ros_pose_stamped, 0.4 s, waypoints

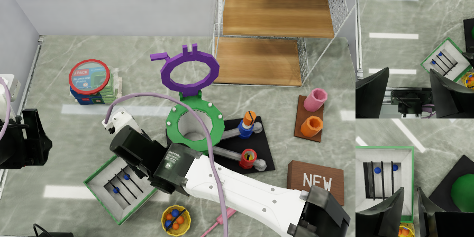R 235 125 149, 46 48 -75, 73 -68 1, 21. L 200 310 332, 69 2 -72, 3 -100 0, 62. Camera 6 -4 869, 43 5 -90, 5 -100 -3
right_pose: {position: {x: 0.2347, y: 0.1250, z: 0.1490}, orientation: {x: -0.857, y: -0.374, z: -0.328, w: 0.137}}
right_gripper: {position: 0.0213}
left_pose: {position: {x: 0.2001, y: 0.3104, z: 0.3319}, orientation: {x: -0.927, y: -0.014, z: -0.374, w: 0.003}}
left_gripper: {position: 0.0617}

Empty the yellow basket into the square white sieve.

right_pose: {position: {x: 0.2354, y: 0.1314, z: 0.1487}, orientation: {x: -0.860, y: -0.371, z: -0.320, w: 0.145}}
right_gripper: {position: 0.0217}
left_pose: {position: {x: 0.2001, y: 0.3098, z: 0.3320}, orientation: {x: -0.926, y: -0.014, z: -0.377, w: 0.006}}
left_gripper: {position: 0.0620}
